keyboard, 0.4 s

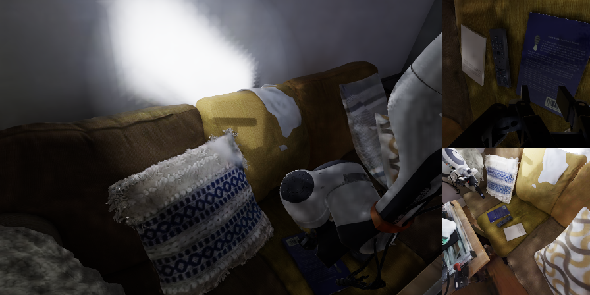R 349 626 485, 51 82 28, -72 58 -39, 36. Camera 999, 4 56 82, 100 -8 0

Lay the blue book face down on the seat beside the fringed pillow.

esc
